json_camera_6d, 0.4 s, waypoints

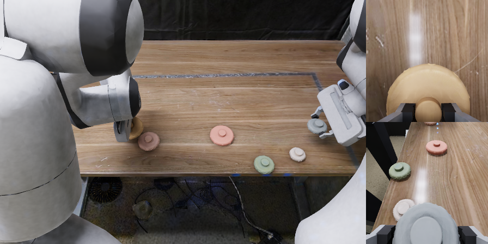R 442 11 851, -57 51 64, -2 -79 62, 62. L -183 7 885, 0 60 80, -1 -80 60, 27. Camera 781, 0 -62 -79
{"right": {"position": [0.442, 0.011, 0.851], "rotation": [-0.820, -0.340, -0.460, -0.019, -0.788, 0.615], "gripper": 0.062}, "left": {"position": [-0.183, 0.007, 0.885], "rotation": [-1.000, 0.009, -0.003, -0.009, -0.798, 0.602], "gripper": 0.027}}

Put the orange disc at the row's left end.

{"right": {"position": [0.442, 0.011, 0.851], "rotation": [-0.820, -0.340, -0.460, -0.018, -0.788, 0.615], "gripper": 0.020}, "left": {"position": [-0.205, 0.014, 0.919], "rotation": [-1.000, 0.014, -0.004, -0.014, -0.789, 0.614], "gripper": 0.000}}
